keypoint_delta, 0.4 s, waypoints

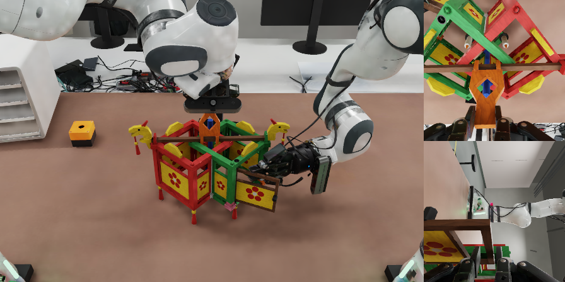R 114 630 727, -92 2 -39, -2 -100 -1, 21. L -2 485 822, -3 86 50, -100 0 -5, 25. Camera 817, 0 59 81, 100 -1 0

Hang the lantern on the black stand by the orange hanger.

R543505515499498504499507503 L500500500525500501475500499
